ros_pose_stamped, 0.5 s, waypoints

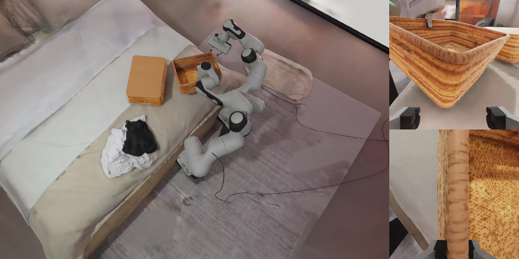R -386 252 638, -18 11 -98, -82 54 21, 13. L -530 587 582, 7 -89 -46, -99 -10 5, 64. Camera 184 -469 2010, -24 26 -94, 74 67 0
right_pose: {position: {x: -0.3857, y: 0.2516, z: 0.6377}, orientation: {x: 0.470, y: -0.876, z: -0.089, w: 0.052}}
right_gripper: {position: 0.0129}
left_pose: {position: {x: -0.5302, y: 0.5874, z: 0.5818}, orientation: {x: 0.640, y: -0.565, z: 0.373, w: 0.365}}
left_gripper: {position: 0.0642}

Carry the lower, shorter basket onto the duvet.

right_pose: {position: {x: -0.3817, y: 0.2530, z: 0.6089}, orientation: {x: 0.469, y: -0.876, z: -0.100, w: 0.053}}
right_gripper: {position: 0.0000}
left_pose: {position: {x: -0.5304, y: 0.5872, z: 0.5821}, orientation: {x: 0.640, y: -0.565, z: 0.373, w: 0.364}}
left_gripper: {position: 0.0658}
